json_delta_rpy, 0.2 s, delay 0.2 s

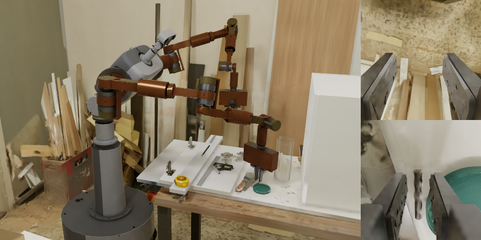R 873 -179 30, 0 -1 -100, 85 -52 0, 14. L 660 314 142, -1 0 -100, -98 -20 1, 29. Base. Camera 995 -1766 877, -28 90 -34, 96 30 0

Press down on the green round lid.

{"right": {"position": {"x": 0.0, "y": 0.1, "z": -2.3}}}
